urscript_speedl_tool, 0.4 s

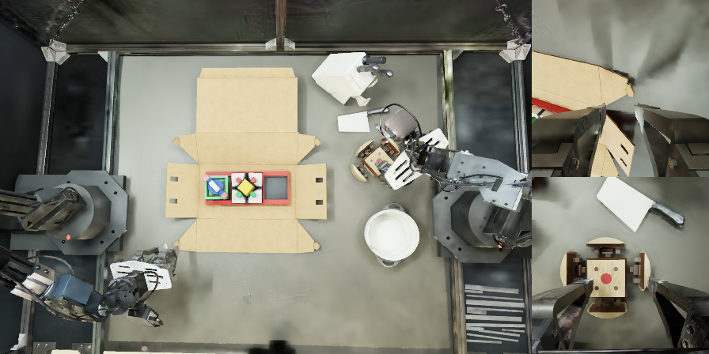R 265 803 132, -24 93 28, 76 0 65, 64. L -247 807 -84, 32 87 36, -94 35 -1, 27. Camera 860, -3 99 10, 100 3 0

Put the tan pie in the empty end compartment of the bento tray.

speedl(in_tool([0.022, -0.045, -0.003, 0.02, 0.04, 0.01]), a=5) # right
rq_move(0) # right
speedl(in_tool([0.000, 0.000, 0.000, 0.00, 0.00, 0.00]), a=5) # left
rq_move(145) # left
